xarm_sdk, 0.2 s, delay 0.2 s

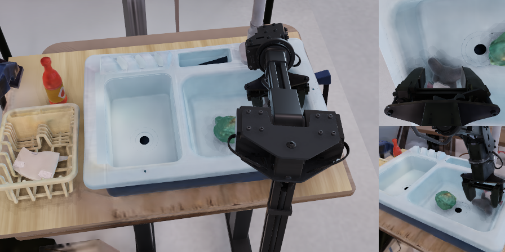R 321 -113 49, -1 -22 -98, 17 96 -22, 55. Camera -196 120 722, 59 -9 -80, -16 -99 0
arm.set_servo_cartesian([320.9, -112.8, 48.5, -167.6, 1.8, 170.2])
arm.set_gripper_position(835)

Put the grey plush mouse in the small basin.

arm.set_servo_cartesian([330.5, -110.2, 48.1, -168.7, 10.6, 169.4])
arm.set_gripper_position(847)
